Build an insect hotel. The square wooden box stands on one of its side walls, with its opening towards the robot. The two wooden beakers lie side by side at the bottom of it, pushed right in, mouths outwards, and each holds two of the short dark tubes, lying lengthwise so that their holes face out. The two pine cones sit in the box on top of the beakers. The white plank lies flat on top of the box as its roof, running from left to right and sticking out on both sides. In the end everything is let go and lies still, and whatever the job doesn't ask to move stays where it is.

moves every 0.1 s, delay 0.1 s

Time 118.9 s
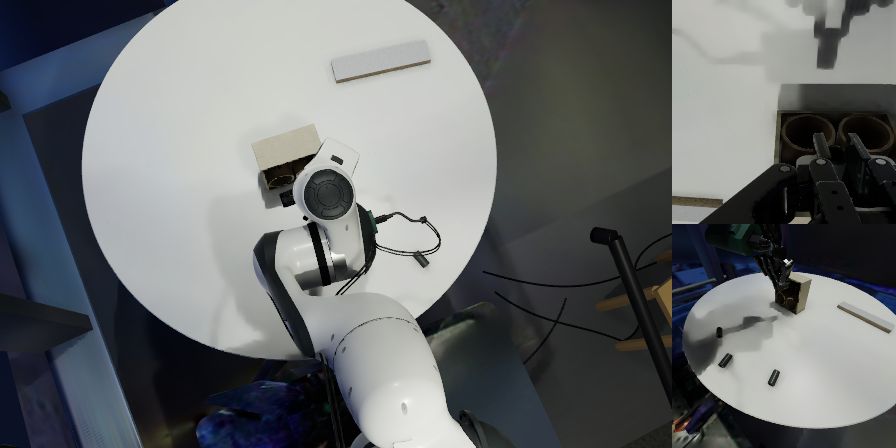C575 R489774343489593534405501468018e522659223

R503541506
R506552512
R508558517502501495490
R508557519502502493490
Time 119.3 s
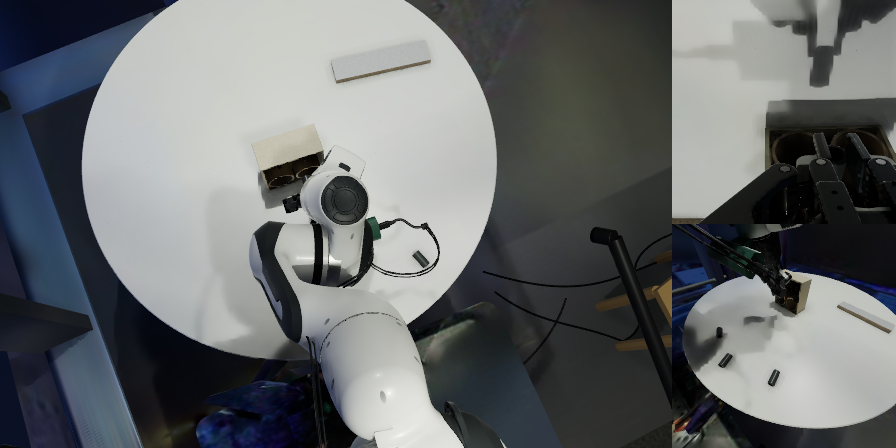C575 R489781342482593533406494466018e517660226

R508547519501502493490
R508532518501502493490
R507518516501501495490
R505510517501501497490
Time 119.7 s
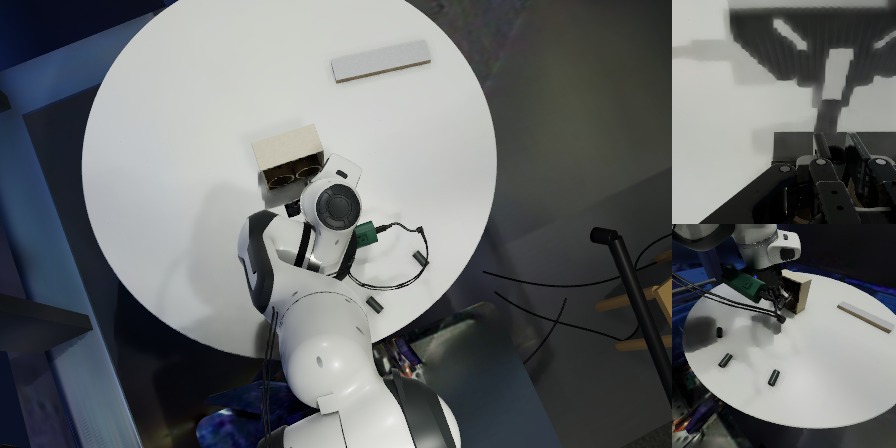C575 R489793344486593533406498467018e506664233

R502507518
R501507520
R500510521
R500514521499501497490
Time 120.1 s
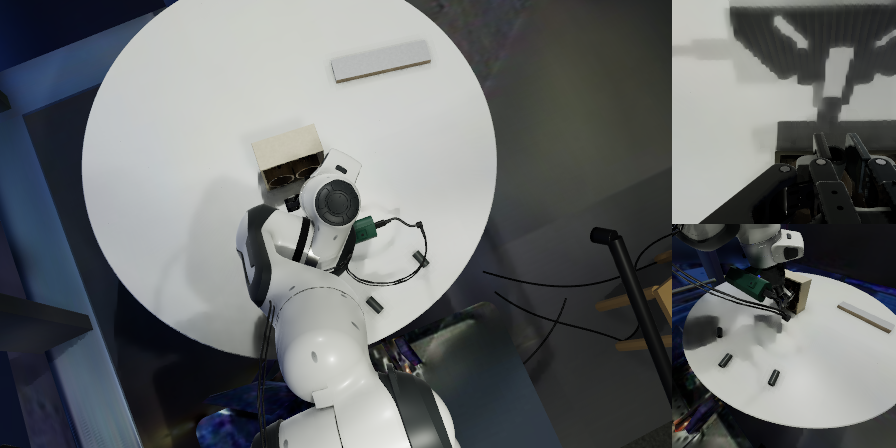C575 R489792347486593534406498467018e504665235

R500516521499501497490
R500518520499501497490
R500518519499501497490
R501518517499501497490
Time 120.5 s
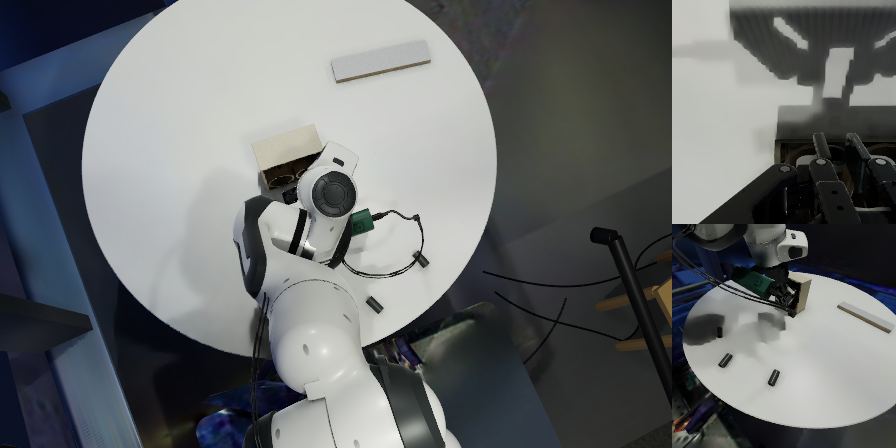C575 R488793351486593535406498467018e502666237

R501517517499501497490
R501517516
R501516516
R502516513
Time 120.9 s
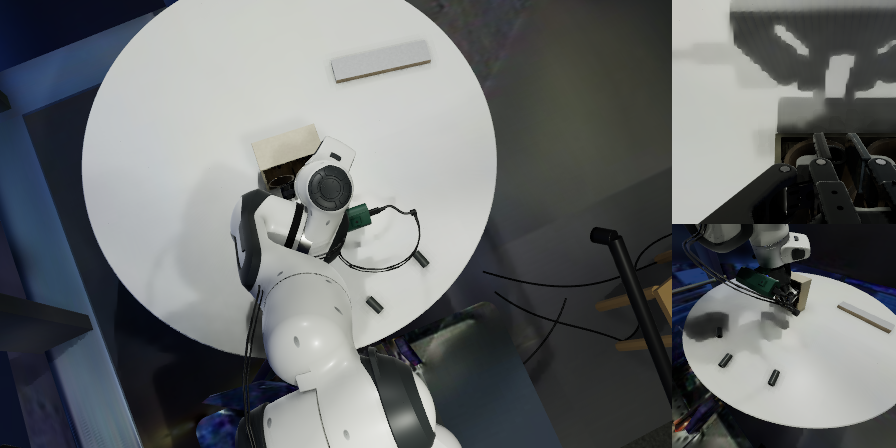C575 R487794353487593535405499467018e500667239

R503515511
R503515508
R503514507
R503514506
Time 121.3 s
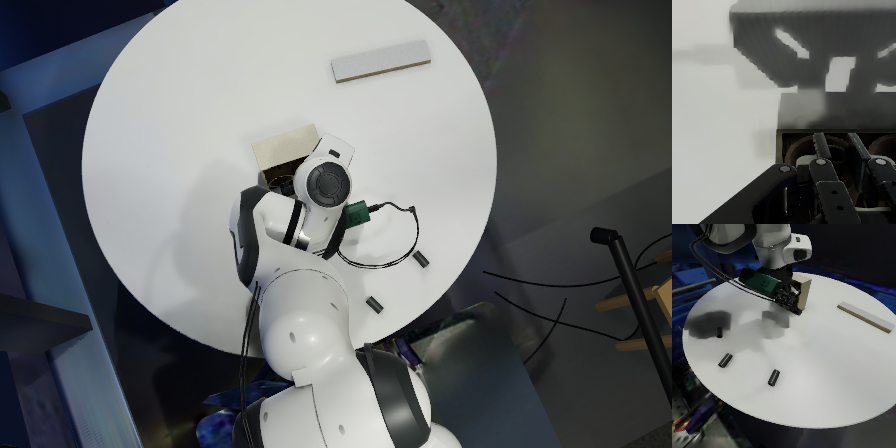C575 R487794355487593535405499468018e499668240

R503514506
R503513506
R503510505
R501505504
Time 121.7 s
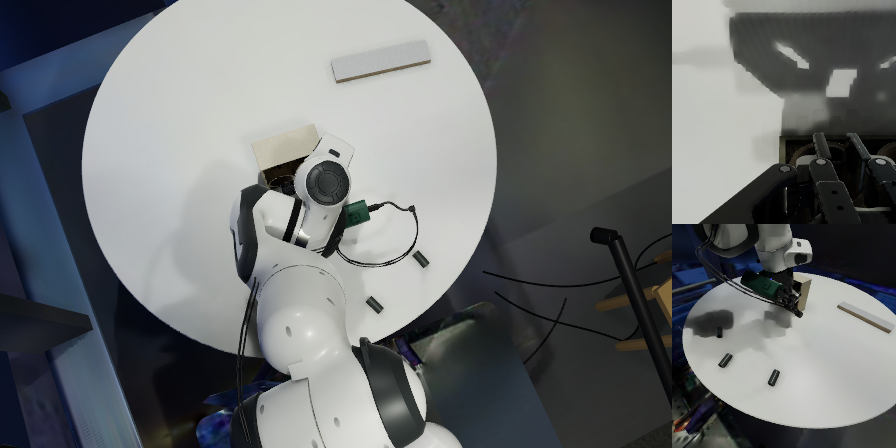C575 R487797356488593534405500468018e498670242

R500501502
R499497500
R500497498
R500497497
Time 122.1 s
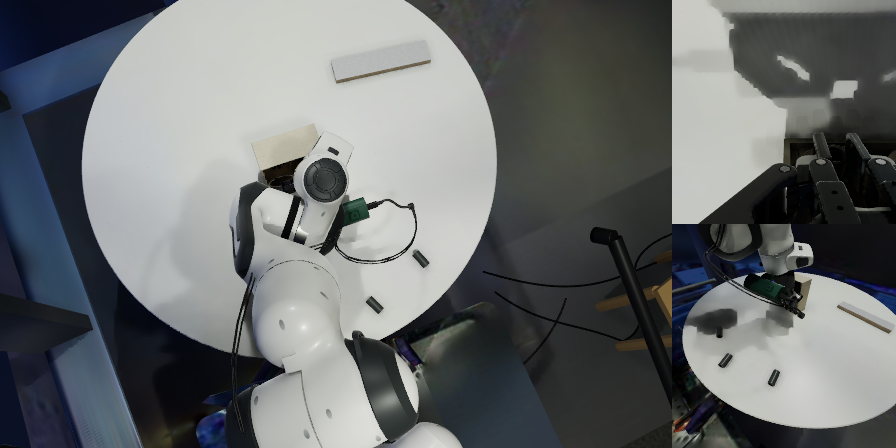C575 R488798357489593534405501468018e497671244

R500497497
R500497497
R500497497
R500497497
R500497497
R500497497
R500497497
R500499497
R501500497
R501501497
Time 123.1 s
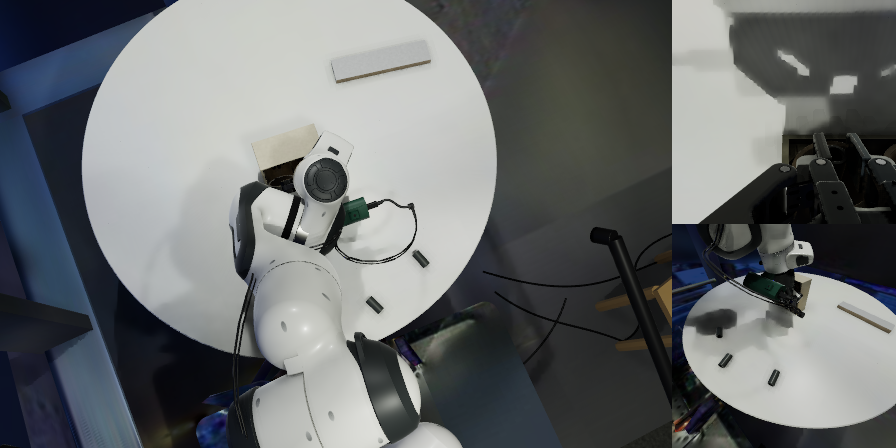C575 R487797357489593534405500468018e497671243

R501501498
hold
hold
hold
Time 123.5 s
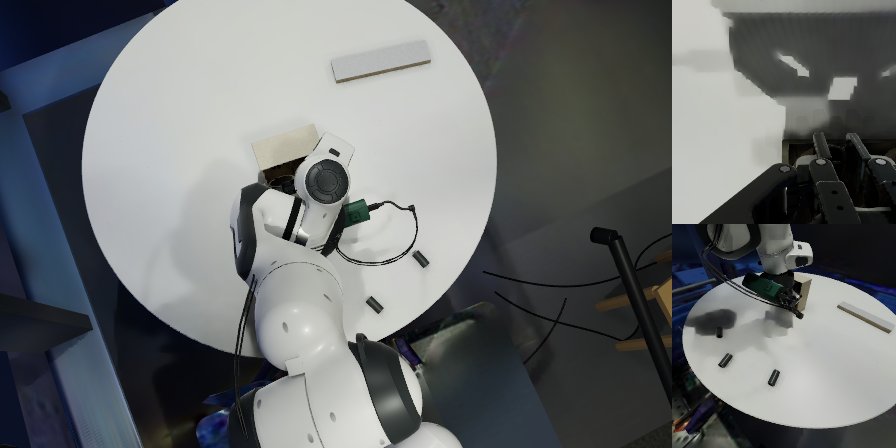C575 R488798356488593534405500468018e497670243

hold
R500500501500499500516
R500500501500499500516
R500500501500500500516
R500500501500500500509
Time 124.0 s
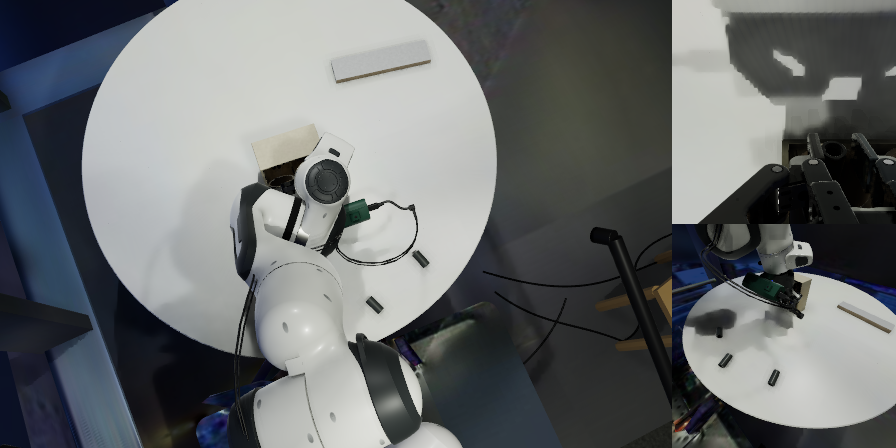C575 R488798356488593534405500468030e497670243

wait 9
R503497490
R507494478
R509492464500493500500
R510489452500486499500
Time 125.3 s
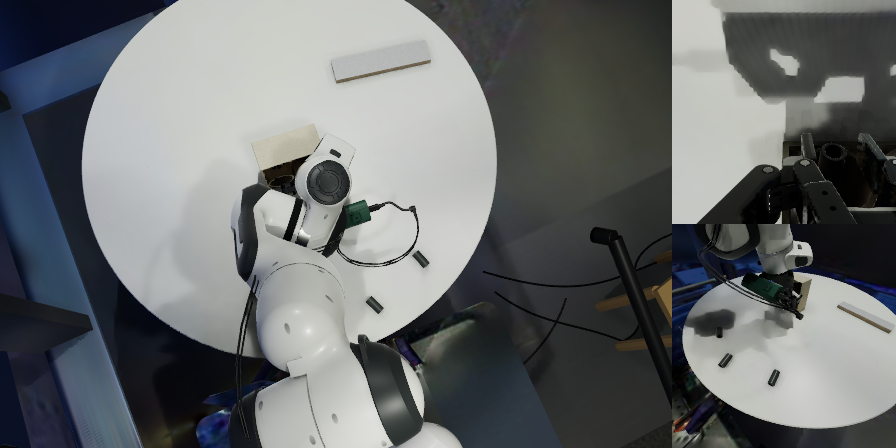C575 R488797354488594533405499468034e499669242

R509489456501486499500
R508488452501482500500
R508488450502479500500
R507491460502483499500
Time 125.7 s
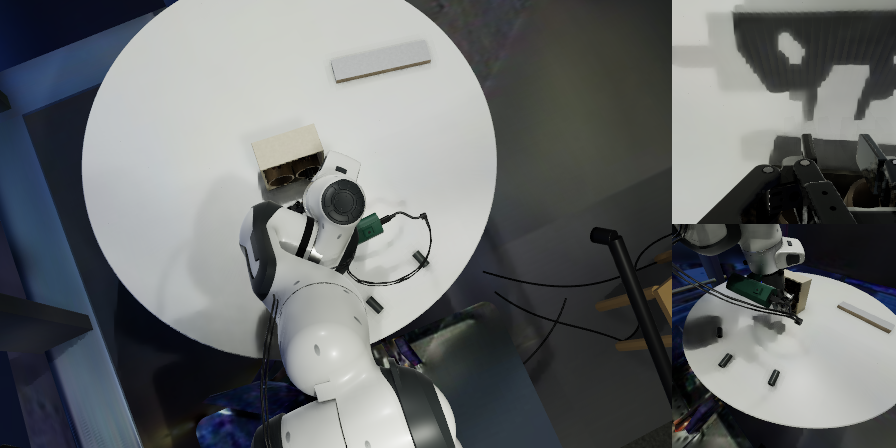C575 R490795343483594531411499454034e506664235

R507491457501482499500
R506491455501479499500
R505493462501483499500
R505492458501481500500
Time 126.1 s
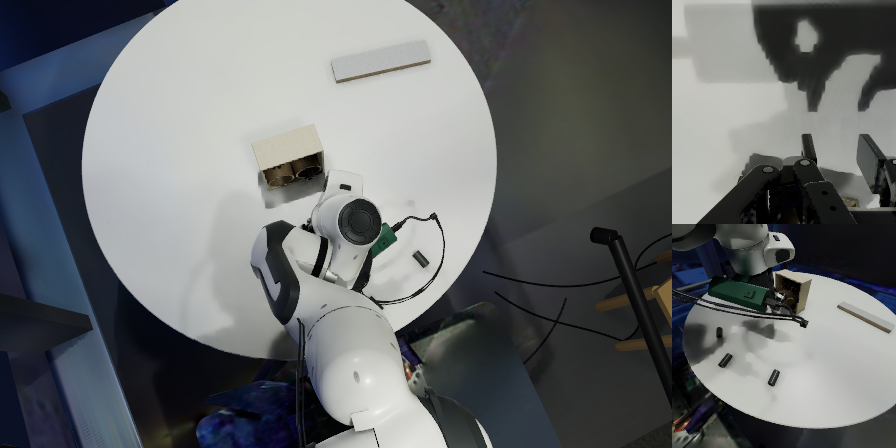C575 R492793332478594528422500438034e515661228

R506491454500479500500
R505492461500482500500
R505491457500481501500
R506490454501479501500
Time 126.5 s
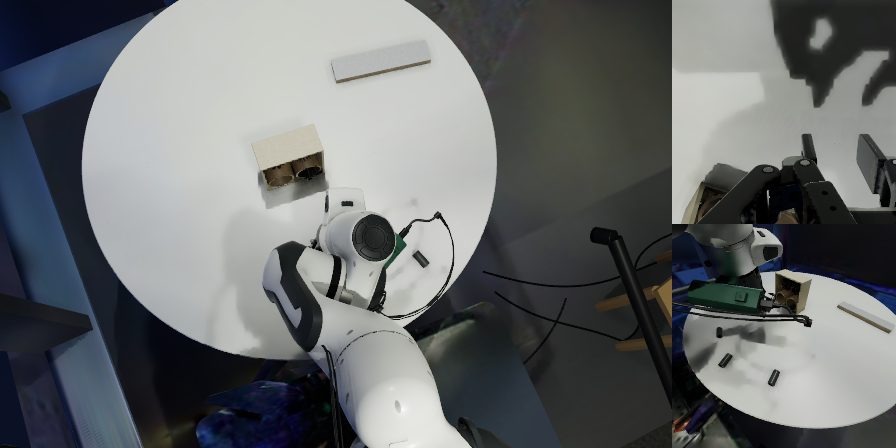C575 R493792322474594523435500424034e523659220

R505492461501483501500
R506491458501482501500
R505490454501479501500
R504492462501483501500
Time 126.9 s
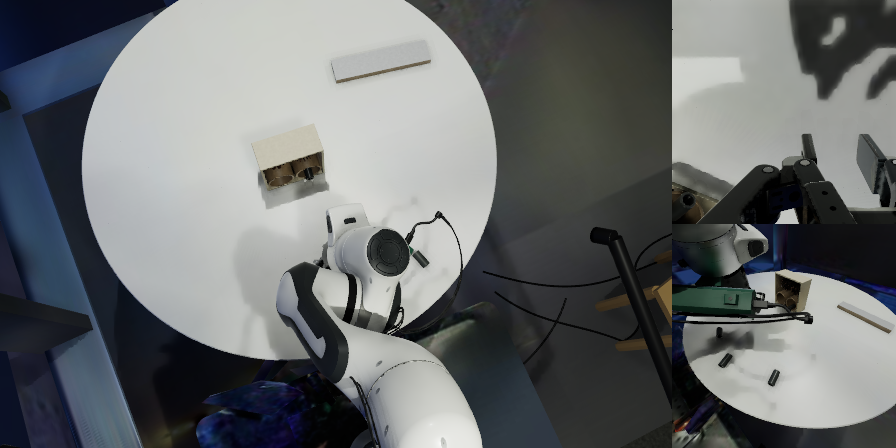C575 R494790311470594517450500413034e532658211

R504491462501483501500
R504492463501483501500
R504493464501483500500
R503494473501488500500
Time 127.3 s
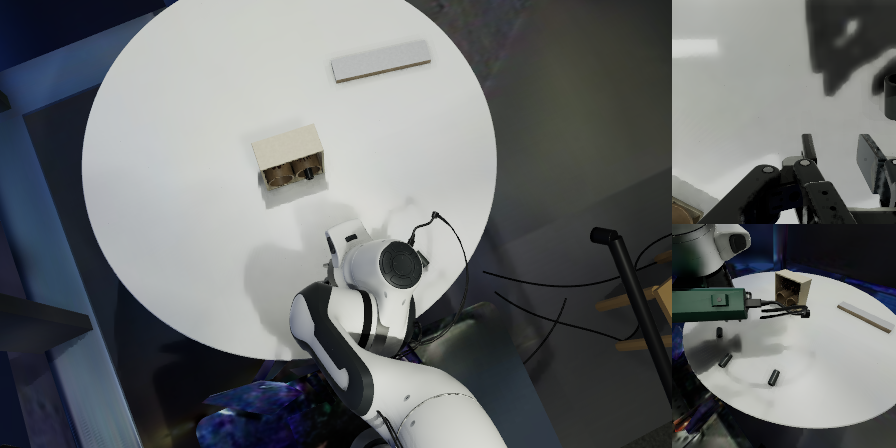C575 R495788301466593511467499406034e539659202

R503494476501490500500
R502495479501491500500
R503497480501492499500
R503497482501493499500
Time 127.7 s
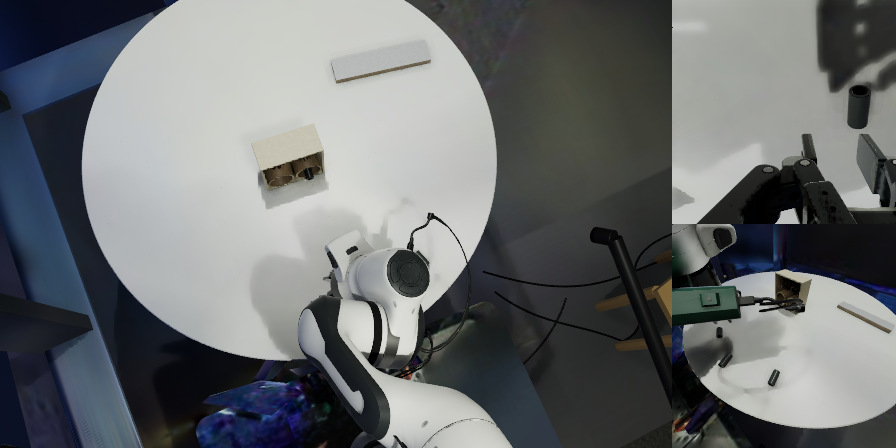C575 R496787295464593507478499403034e543661196

R503497484501494499500
R503497485501494499500
R503497486501494499500
R503497486501494499500
